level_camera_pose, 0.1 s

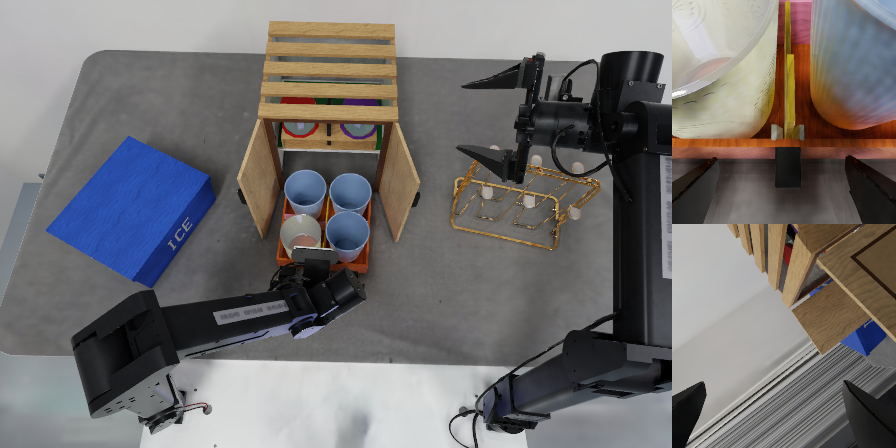R 186 479 370, -89 32 33, 6 80 -59, 83. L -26 828 256, 4 78 62, 100 0 -6, 76. Camera 855, 1 92 40, 100 -1 0
R546620343411532533506580441083 L493707314504578562600500494076

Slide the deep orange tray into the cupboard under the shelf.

R545627344414535537512585449060 L494707318503577564600500495076
